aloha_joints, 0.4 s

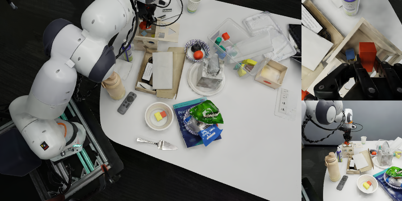R joints 6 44 24 -75 -15 107 31, 638 282 181, -16 -1 -99, 2 100 -2, 30. Camera 280 -306 1076, 15 23 -96, 84 -55 0
[0.105, 0.775, 0.423, -1.302, -0.261, 1.870, 0.540, 0.34]

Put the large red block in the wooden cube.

[0.111, 0.906, 0.422, -1.248, -0.256, 1.891, 0.525, 0.00]
